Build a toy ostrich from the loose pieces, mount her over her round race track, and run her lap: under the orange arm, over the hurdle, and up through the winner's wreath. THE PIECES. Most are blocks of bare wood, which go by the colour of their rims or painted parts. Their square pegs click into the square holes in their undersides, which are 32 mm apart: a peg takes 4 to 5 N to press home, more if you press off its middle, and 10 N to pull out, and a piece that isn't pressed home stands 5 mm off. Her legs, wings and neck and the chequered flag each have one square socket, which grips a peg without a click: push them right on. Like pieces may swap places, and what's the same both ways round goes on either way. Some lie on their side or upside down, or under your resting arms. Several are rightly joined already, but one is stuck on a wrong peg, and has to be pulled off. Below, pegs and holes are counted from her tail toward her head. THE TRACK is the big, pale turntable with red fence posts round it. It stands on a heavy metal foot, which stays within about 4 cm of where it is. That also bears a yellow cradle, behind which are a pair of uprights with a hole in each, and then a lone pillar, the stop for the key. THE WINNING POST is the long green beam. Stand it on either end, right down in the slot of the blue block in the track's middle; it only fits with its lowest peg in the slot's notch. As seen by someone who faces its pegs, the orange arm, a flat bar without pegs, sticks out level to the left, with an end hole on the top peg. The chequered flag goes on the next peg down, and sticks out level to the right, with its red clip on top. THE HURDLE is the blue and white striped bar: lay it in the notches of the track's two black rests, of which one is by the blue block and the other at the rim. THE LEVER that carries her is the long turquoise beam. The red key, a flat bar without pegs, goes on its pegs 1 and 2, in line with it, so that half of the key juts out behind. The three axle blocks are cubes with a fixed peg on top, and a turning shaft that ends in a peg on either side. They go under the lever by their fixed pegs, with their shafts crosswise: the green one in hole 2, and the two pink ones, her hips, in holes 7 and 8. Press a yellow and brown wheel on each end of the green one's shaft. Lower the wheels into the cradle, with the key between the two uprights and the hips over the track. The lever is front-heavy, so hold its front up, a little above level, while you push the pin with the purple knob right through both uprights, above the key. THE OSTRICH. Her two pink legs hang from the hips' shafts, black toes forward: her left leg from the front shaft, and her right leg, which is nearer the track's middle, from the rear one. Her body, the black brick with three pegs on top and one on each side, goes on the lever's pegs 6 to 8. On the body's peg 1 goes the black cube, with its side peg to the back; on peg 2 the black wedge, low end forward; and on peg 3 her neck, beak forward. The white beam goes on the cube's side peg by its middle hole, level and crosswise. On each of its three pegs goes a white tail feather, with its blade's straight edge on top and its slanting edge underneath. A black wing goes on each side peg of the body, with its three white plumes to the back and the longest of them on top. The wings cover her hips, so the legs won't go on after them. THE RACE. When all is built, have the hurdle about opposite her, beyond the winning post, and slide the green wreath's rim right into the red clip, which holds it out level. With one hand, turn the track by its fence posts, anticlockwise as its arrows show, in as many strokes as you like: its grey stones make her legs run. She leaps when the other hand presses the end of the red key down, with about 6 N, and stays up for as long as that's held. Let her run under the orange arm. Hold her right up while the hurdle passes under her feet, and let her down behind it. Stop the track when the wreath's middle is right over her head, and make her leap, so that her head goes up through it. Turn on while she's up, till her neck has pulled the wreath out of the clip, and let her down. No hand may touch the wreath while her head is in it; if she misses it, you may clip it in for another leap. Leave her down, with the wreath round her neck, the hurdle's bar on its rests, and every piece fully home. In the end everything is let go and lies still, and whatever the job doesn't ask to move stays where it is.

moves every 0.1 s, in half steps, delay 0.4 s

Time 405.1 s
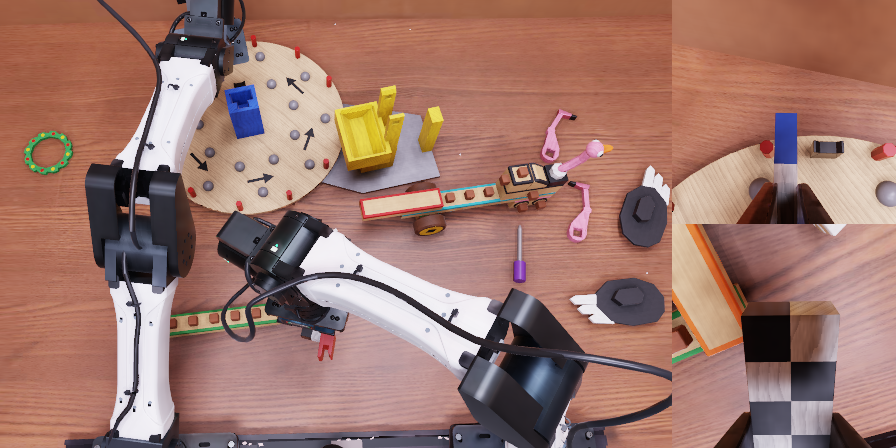C571 R499695288508599491597490477029 L454696405482573566597502525009

R494494500 L506500500
R494494500 L506500500
R494494500 L504500500
R496494501
R497496503
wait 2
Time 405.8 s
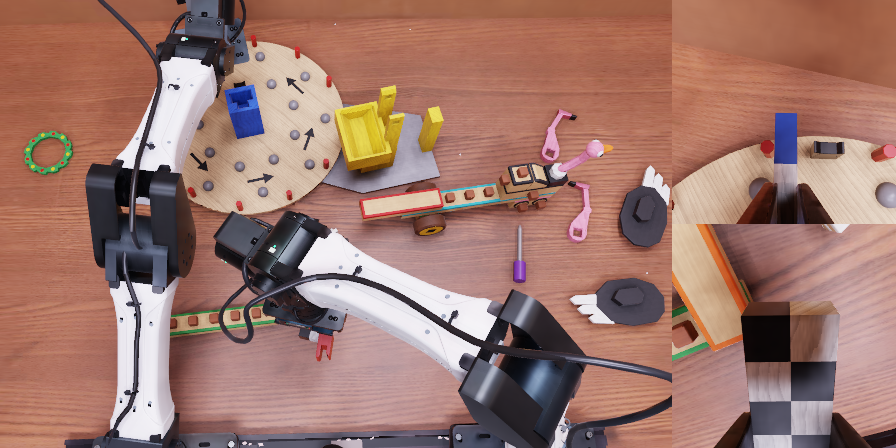C571 R498694287507599491597491478029 L454696405481573566597502525009

hold
hold
R513498517502506499490
R527496532503512501490
R539496547503518501490
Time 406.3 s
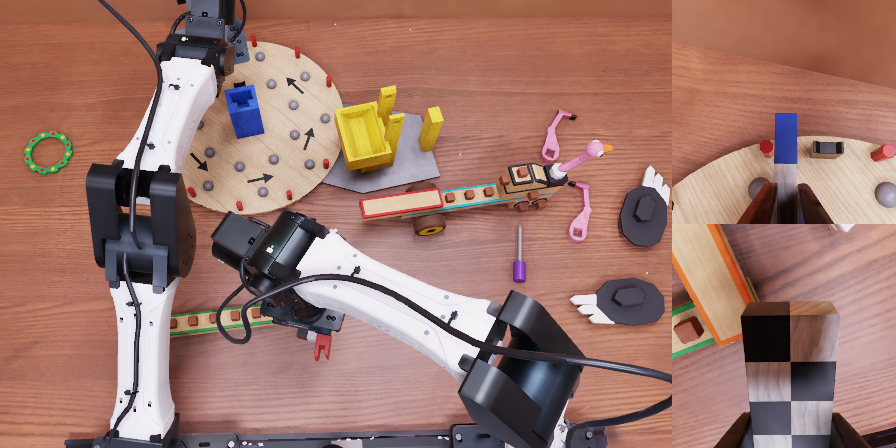C571 R497694288507599491597491478029 L455696405481573566597502525009

R552496558502524499490
R549496550502522499490 L516496513501502497492
R543498539502518499490 L531490525503502497492
R530498523502510499490 L537504525
R523498510 L534520517501504497492
R517498504 L522528509
R516498503 L507530502
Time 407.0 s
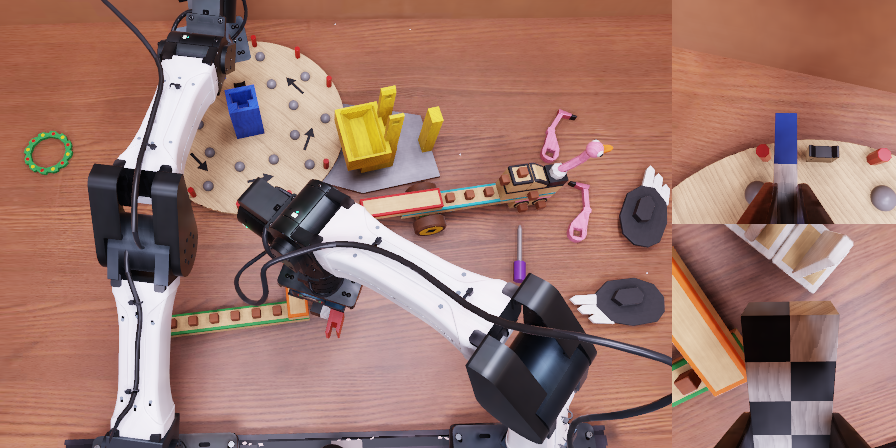C571 R504694297506599491594491466029 L457695407482572567597501524009

R516498503 L497522499497500499492
R516498503 L497520497497500499492
R516498503 L496526495496500500492
R516498503 L495532493494500500492
R514496503 L496540491492500501492
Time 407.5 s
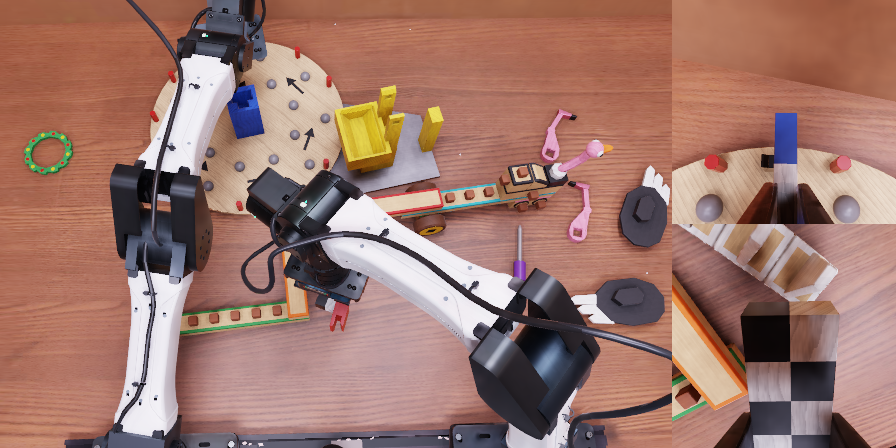C571 R504694298506599491593491466029 L462698409484572568597500523009

R508494503 L496540489492500501492
R503492503 L496534491494500500492
R501492502 L495530491
R501492502 L496530489494498500492
R501492502 L496530489494498500492
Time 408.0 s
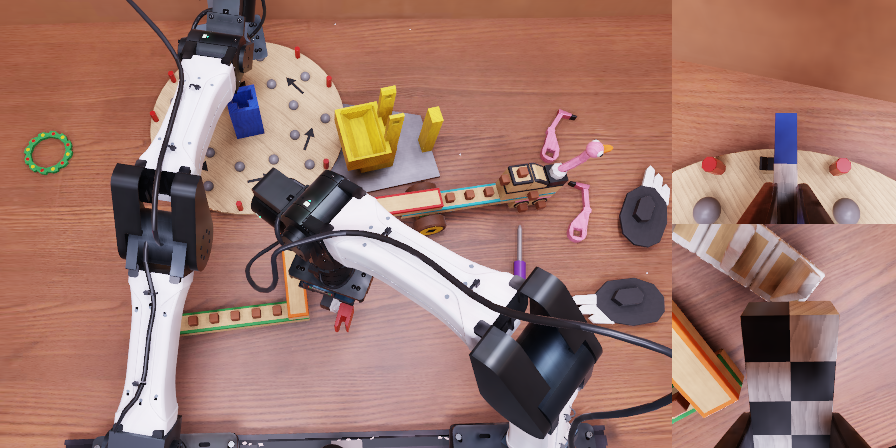C571 R506695298507599490593489465029 L462700409484572567597501523009

R501492502 L496530489494500500492
R501492502 L496528489494500500492
R501492502 L496528489492500501492
R501492502 L496524489494500500492
R501494502 L496522491
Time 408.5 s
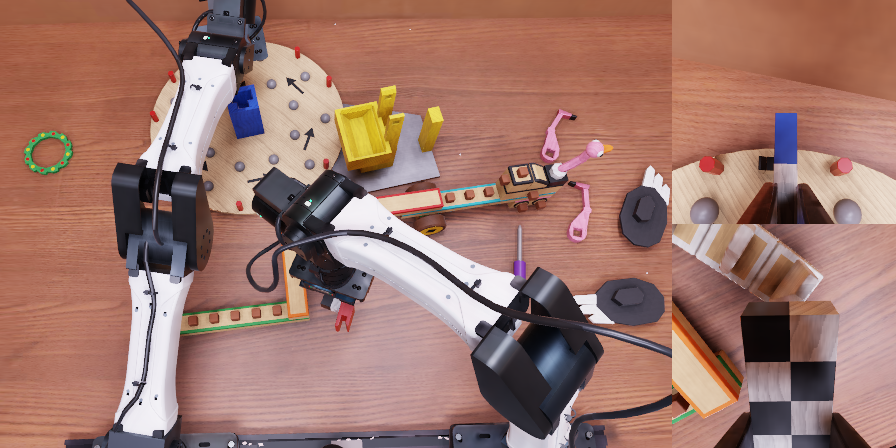C571 R506695298507599490593490465029 L462700410484572568597500523009

R501494502 L496524489494500500492
L496524489494500500492
L496524489494500500492
L496524489494500500492
L496524489494500500492
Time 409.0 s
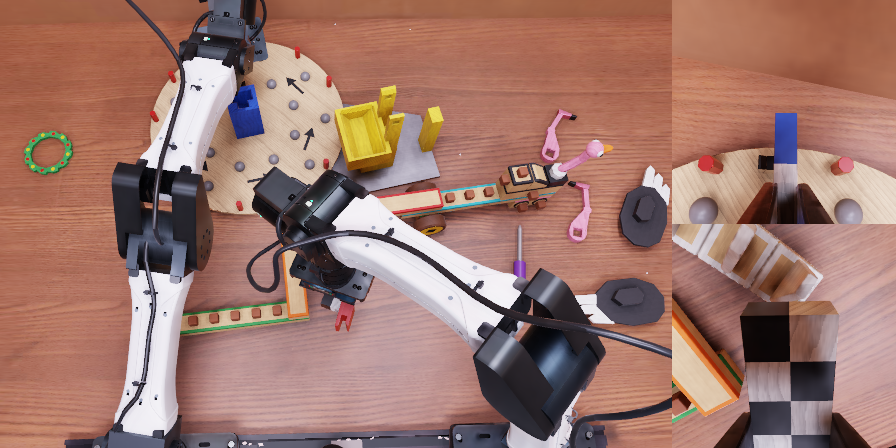C571 R506694298507599490593490465029 L462701409484572568597500523009

L497516493
L497504497
hold
hold
hold
L493504498
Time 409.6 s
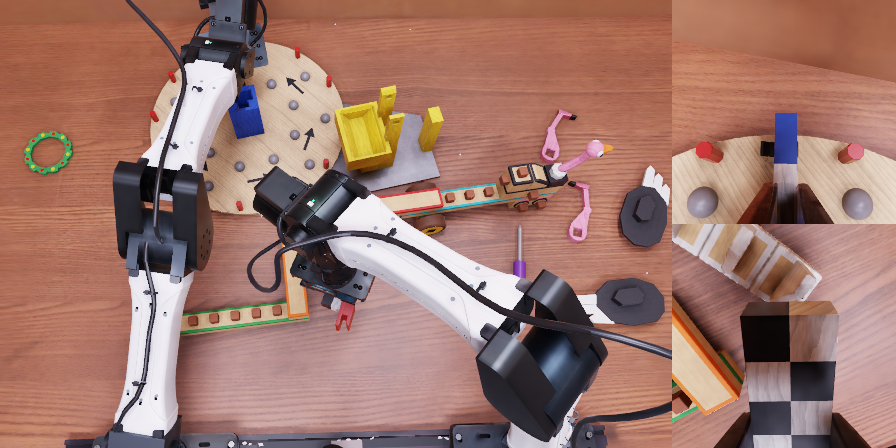C571 R507694298507599491593491464029 L461704408484574566597501523009

L489506500498498501492
L487504500
L488498502
L491498504
L493498503
L493498503
L493498503
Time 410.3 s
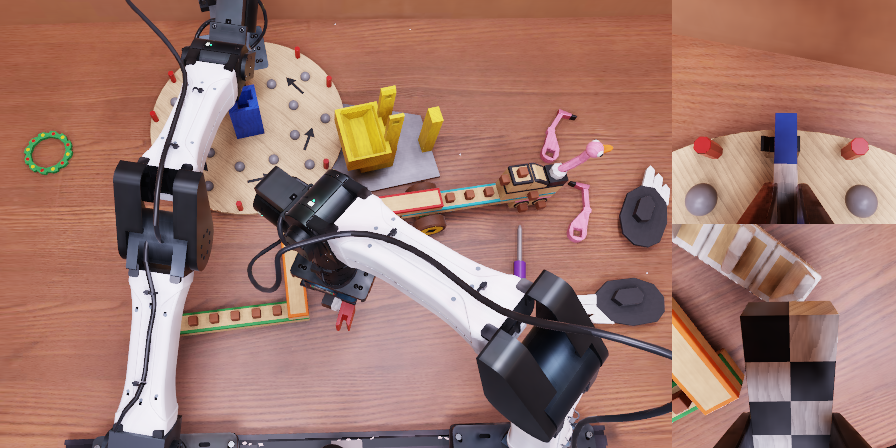C571 R507694298507599491593491464029 L461705408484574565597502523009

L493498503
L493498503
L493498503
L493498503
L493498503
L493496503
L493498503
L493498503
L491498504
L489498504
L491502504
L491506505
L493510505
L495514504500498500492
L495512504
L495508504
L495502504
L495500504
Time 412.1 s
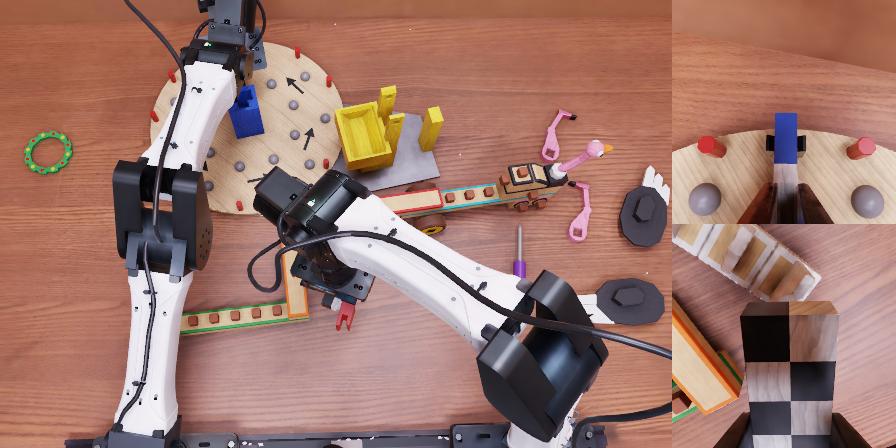C571 R507694298507599491593491464029 L461706408483575565597502523009

L495500504
L494502502
L494502502
L494500502
L494502502
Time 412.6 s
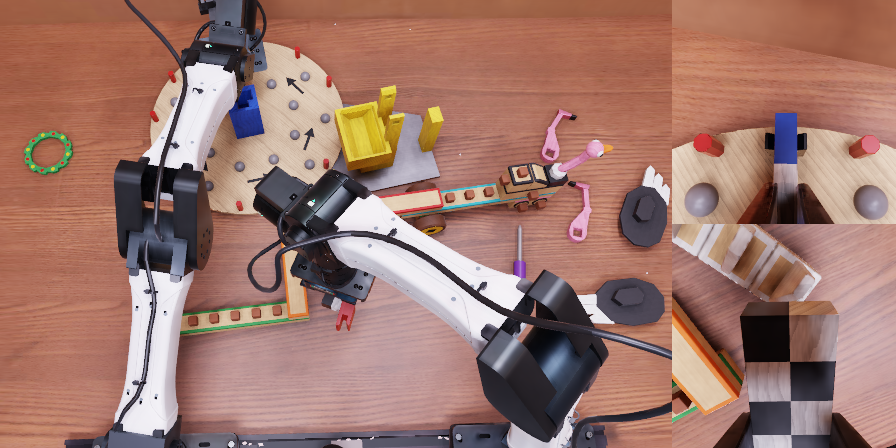C571 R507694298507599491593491464029 L461707408483575565597502523009

L494502502
L494502502
L494502502
L494502502
L500500500500498500518
L506500498500500500518
L506498498500500500514
L506498498
L504500499
hold
L504498499
L504498499
L504498499
L504498499
L504498499
L504500499
hold
L504478488500498500530
L506456476500498500530
L501436457498504505514
L499400445499510509500
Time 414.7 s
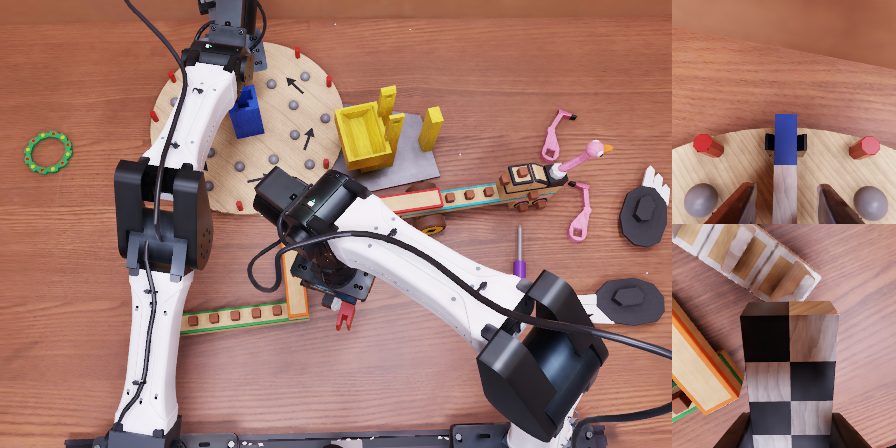C571 R507694298507599491593491464029 L461707408483575564597502523026

L500372449502512512500
L492372445501520519500
L484392435494526524500
L484424442491524522500
L476436441490526525500
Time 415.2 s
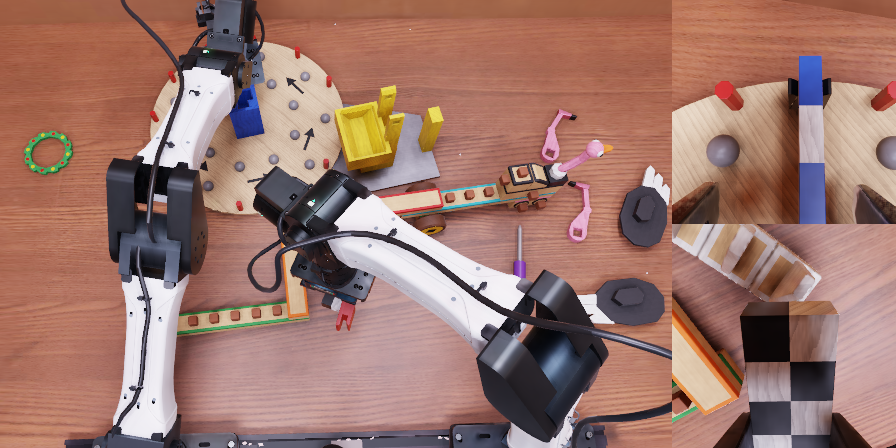C571 R507694298507599491593491464029 L459704399482578559597506522056

L468438433486528526500
L472440442490526523500
L467430442491528522500
L466432432488530526500
L474444442491526521500
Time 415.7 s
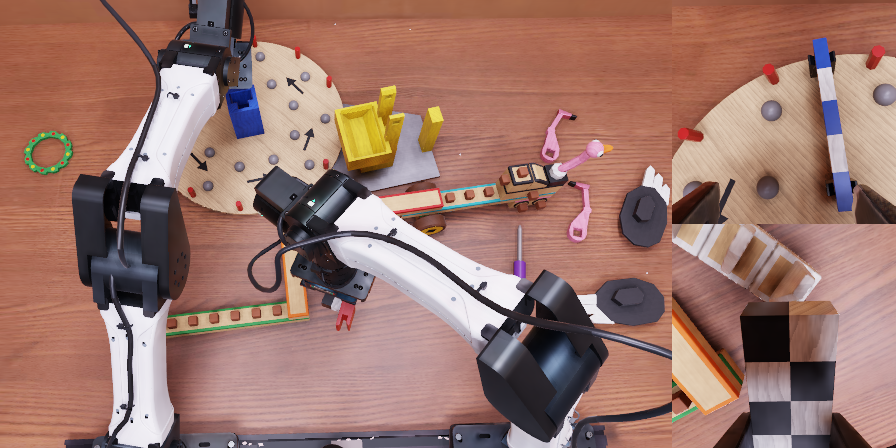C571 R507694298507599491593491464029 L457694387481581555598519506056

L474444442491528521500
L469450428486532525500
L473458440488526519500
L470456438488530519500
L469460428486532520500
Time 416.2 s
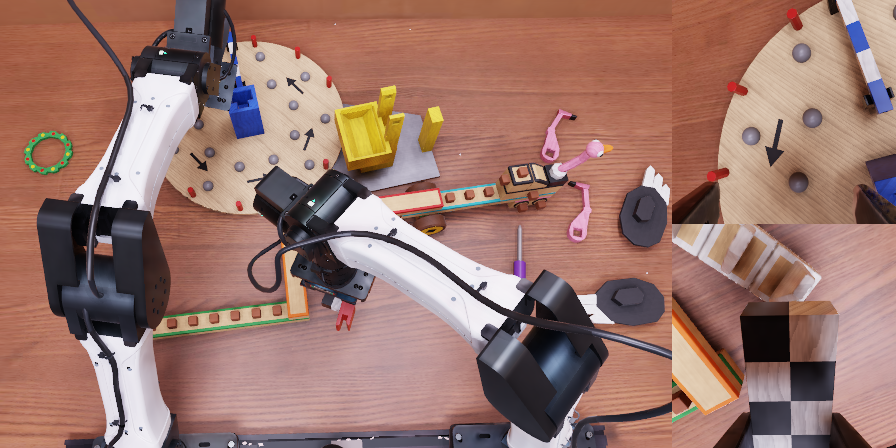C571 R507694298507599491593491464029 L452687377479584551595531489056

L475466439487528518500
L475464439487530518500
L472470427484534519500
L478476436487528516500
L475474434489530515500
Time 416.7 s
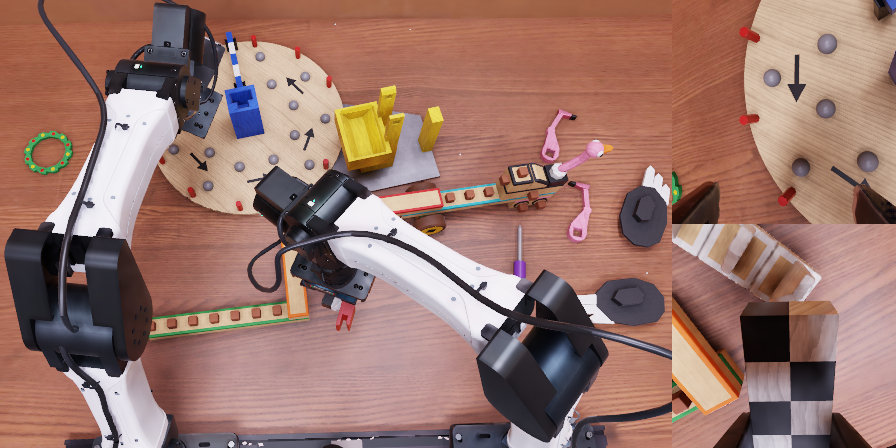C571 R507694298507599491593491464029 L445683363476587543586540468056

L472478425485534516500
L476480436486528514500
R481500488501490502490 L475478434486530514500
R463498475501478502490 L476480426482534513500
R464498477501478502490 L478484431483530513500
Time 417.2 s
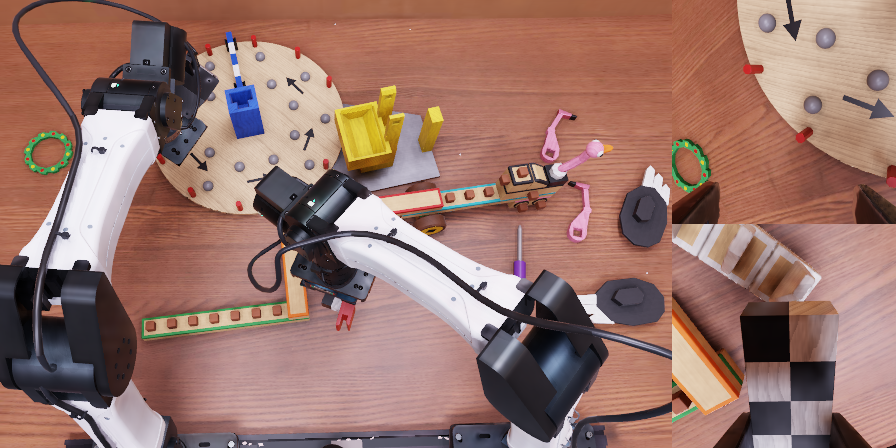C571 R507694298507599491593491464029 L440682350474589536575542449056

R448498470501472504490 L475480434485532512500
R437498470500466506490 L474484424481534512500
R441500475500470504490 L478486429482530509500
R440512471499468503490 L478484429484532508500
R438520466496466501490 L477488423480534510500
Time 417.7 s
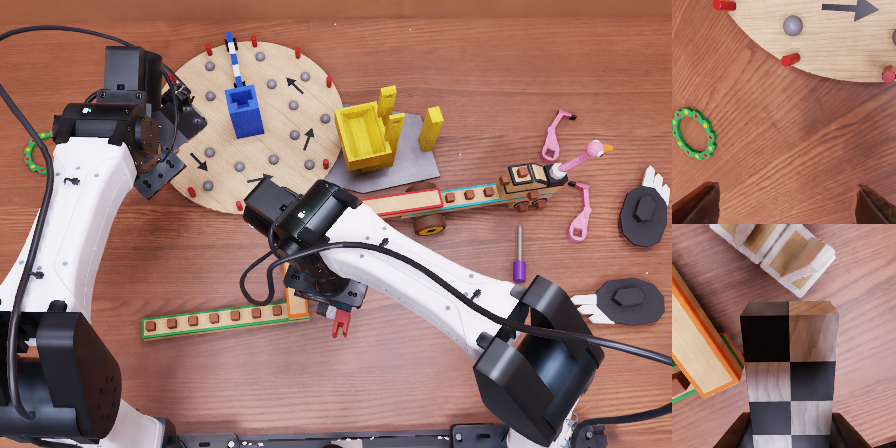C571 R503693295507599492596491472029 L436681340473591531563541434056

R442520466496468501490 L480490429481530507500
R455536472494474500490 L480496429481532507500
R468552478491480499490 L477504421479532506500
R475558479490486497490 L477506423480530503500
R483554483490490497490 L478514425480530503500
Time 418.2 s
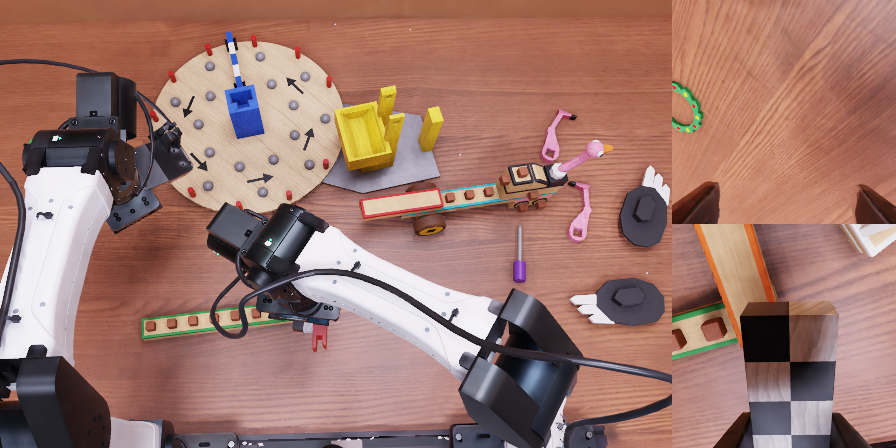C571 R493693288505600494600495494029 L429680325471593521547533419056

R491550486489496498490 L480524424479530501500
R493546492489498498490 L480532418477530502500
R495540491490500497490 L479536420478530500500
R496534489490498495490 L479536422478528498500
R498530488490500495490 L480536431482528496500
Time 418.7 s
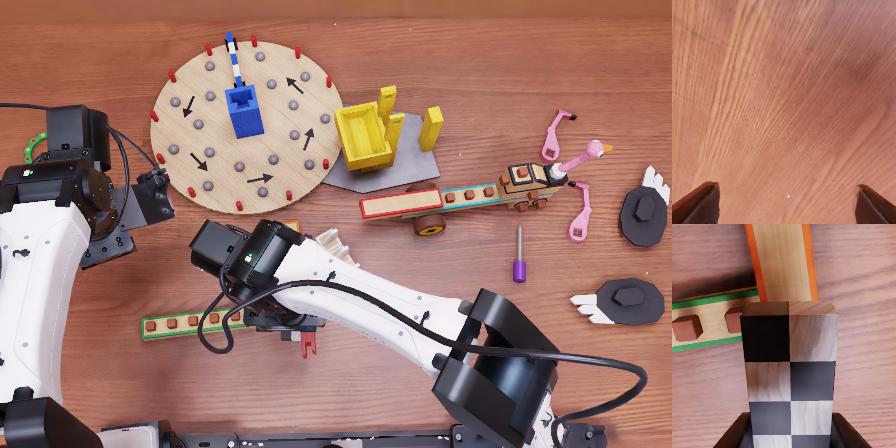C571 R490698288504600494600496500029 L424683312470595512535523409056

R498528488490498495490 L490526450489522498500
R498526490492500497490 L493520458490520497500
R496526491492500497490 L494518462492516497500
R498526490492500497490 L492518462492514497500
R496524491490500497490 L496516467494512496500
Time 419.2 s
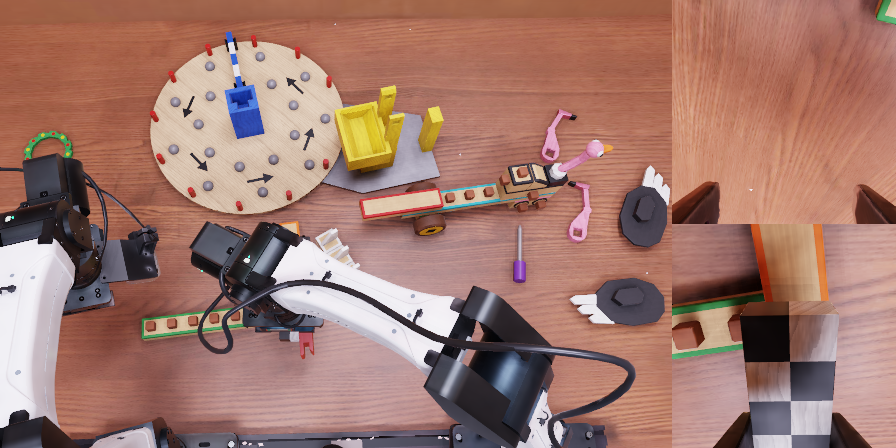C571 R490700288504600494600496500029 L418691297471596500523508403056

R496526491490500497490 L498512473496512495500
R496524491492500497490 L502506482499510496500
R496524491492500497490 L503506484499508496500
R496524491492500497490 L503508484499508496500
R496524491492500497490 L503510480499508496500
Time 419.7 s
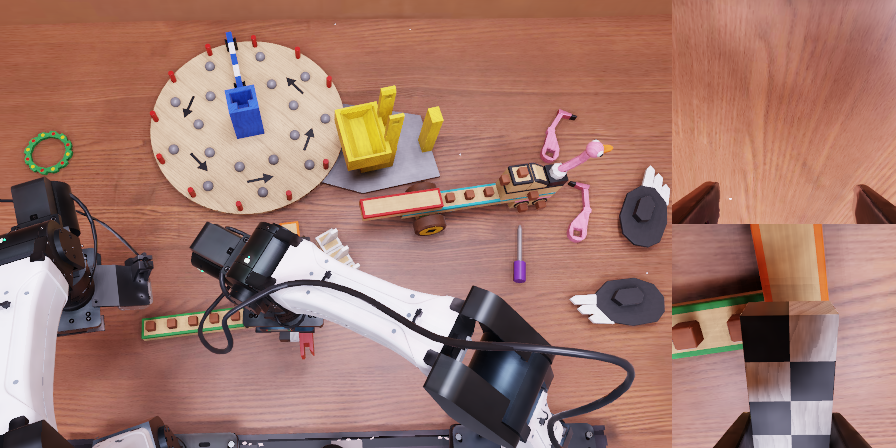C571 R490700288504600494600496500029 L416695290472596496518501402056

R496524491492500497490 L503510480499508496500
R496524491492500497490 L503510480499508496500
R496524489490500497490 L503506486500506496500
R496524489490500497490 L505502492501504497500
R496520491492500497490 L507500495
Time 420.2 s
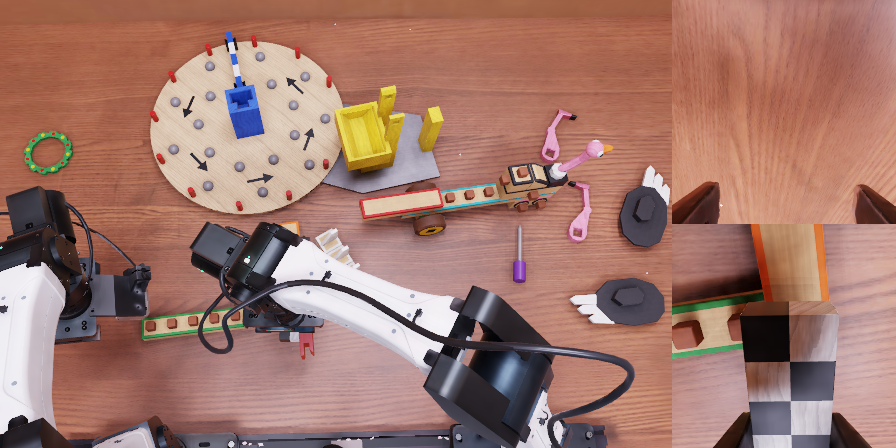C571 R490700288504600494600496500029 L415697288473596494515498401056

R497516493495500498490 L507500495
R498516494 L509500495
R498516494 L509500495
R497516493 L507500495
R497516493 L506500498
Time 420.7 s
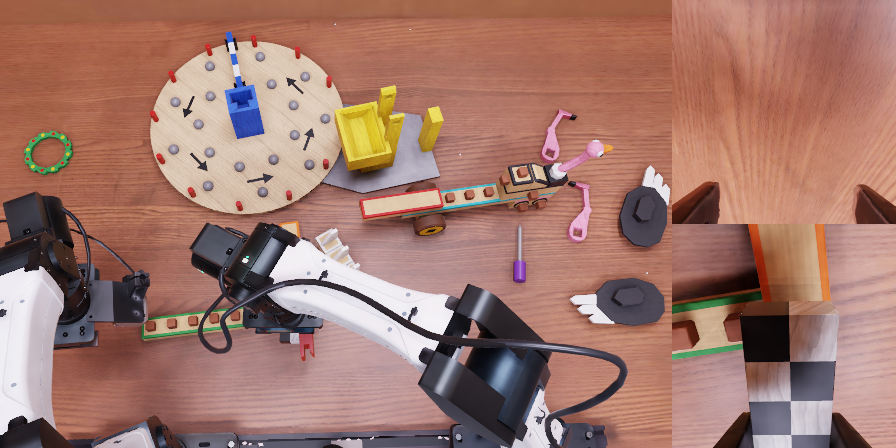C571 R490701288505600492600495500029 L414698287473596493514496401056

R497516493 L506500498
R497516493 L506500498
R497516493 L506500498
R498514494 L506500498
R497508497 L506500498
R497502497 L506500498
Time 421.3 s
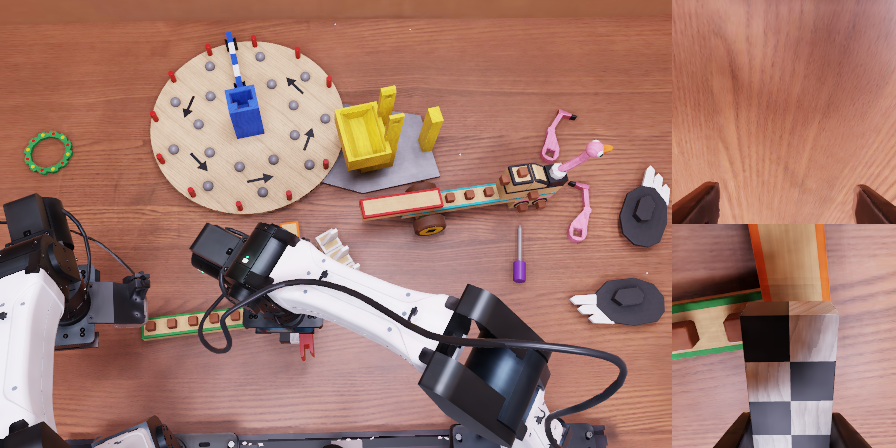C571 R490701287505600492600495500029 L414698286473596493514497401056

L504502500
L504502500
hold
hold
hold
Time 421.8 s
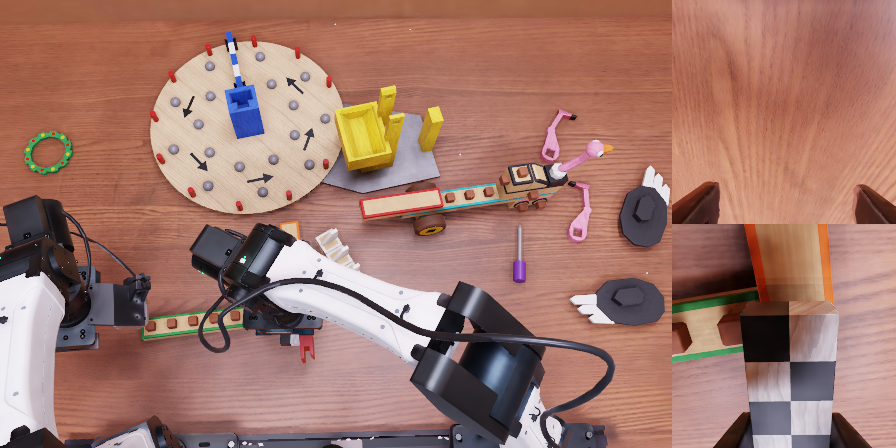C571 R490703287506599490600494500029 L415697286473596494513497401056

hold
hold
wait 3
R489500498499492503490
R482500496498486505490
R476500494498482507490
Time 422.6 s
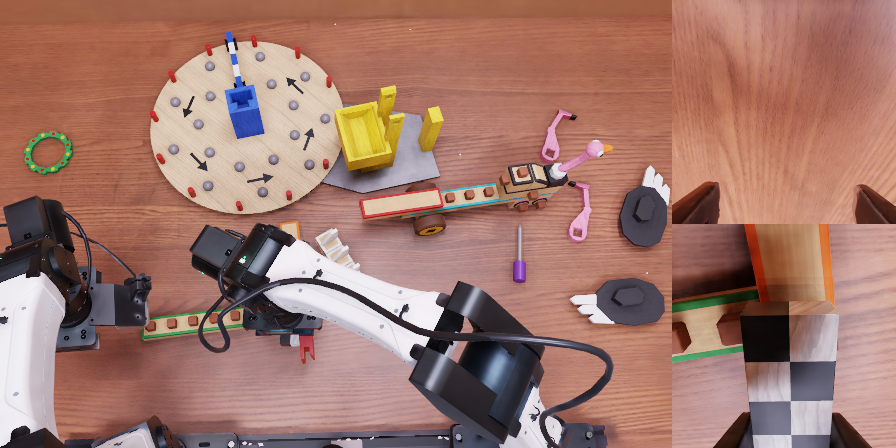C571 R490703287506599490600494500029 L415698286474596494513497401056

R481496494500484506490
R478496493500486506490
R476498494500488506490
R474502493500488506490
R473502491500488506490
R478500493500490504490
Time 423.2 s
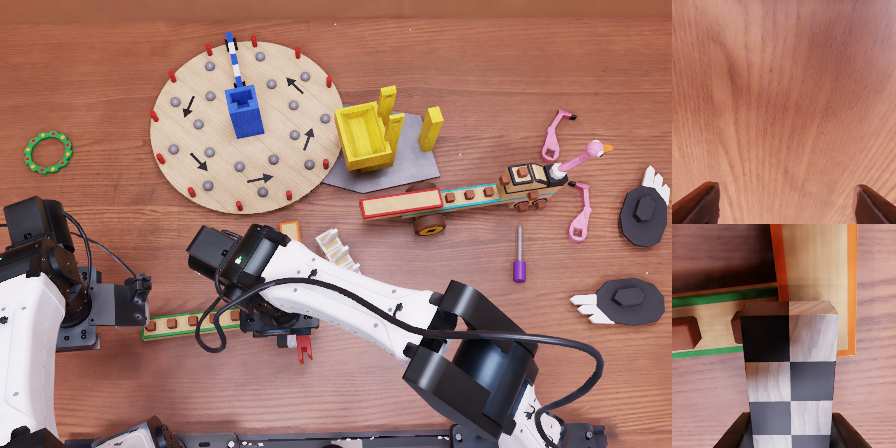C571 R488704286505599489600496507029 L415698286474596494513497401056

R483496496501492504490
R489496498501494504490
R490494497501494504490
R490494497
R490494497
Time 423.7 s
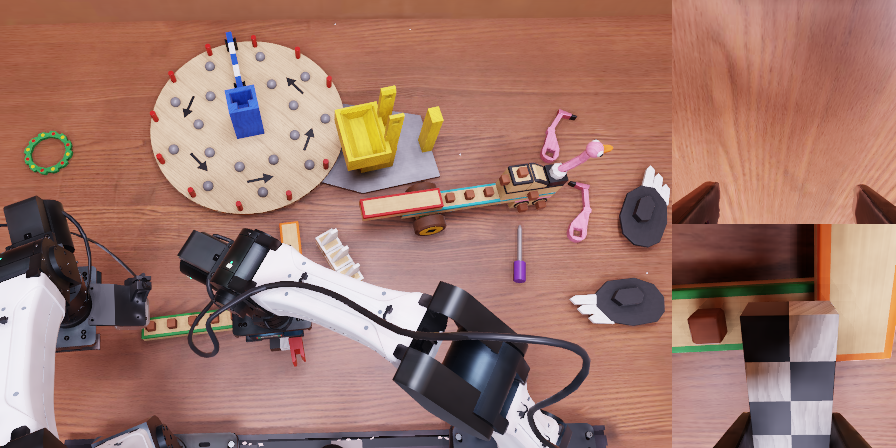C571 R485705286504599489599497511029 L415698286474596494513497401056

R490494497
R490494497
R491494499
R494496500
R496496501
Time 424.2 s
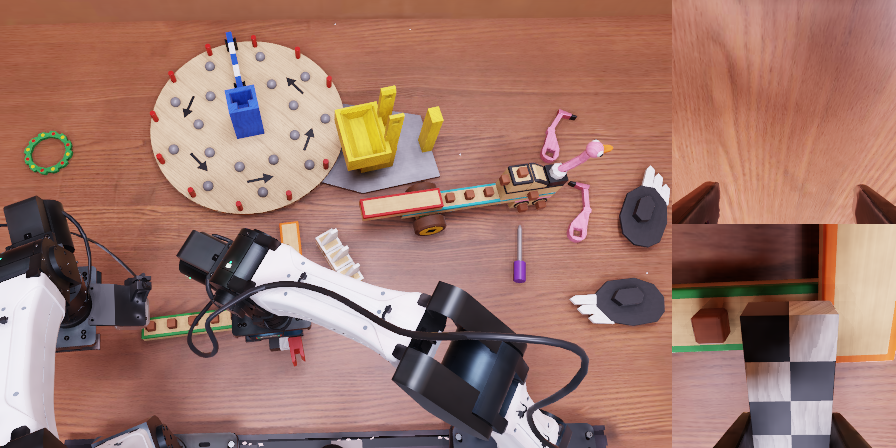C571 R485705285504599489599497512029 L415698286474596494513497401056

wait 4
R500504500501500497490
R504510500
R505514502500500496490
R507514502
R509512501500502494490
R507508502
